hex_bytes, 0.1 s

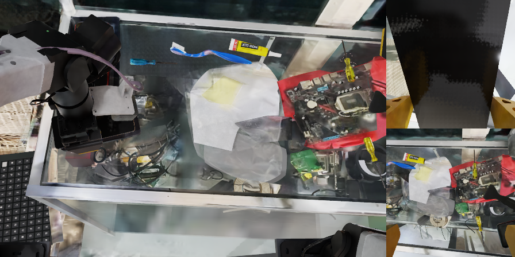R 344 403 275, -7 88 48, 100 7 3, 94. L -155 656 243, -3 100 -2, 25 -1 -97, 67. Camera 707, 7 94 34, 100 -7 0

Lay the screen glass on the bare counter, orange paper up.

7F879881D88681D8000008518247FC7718527E457B
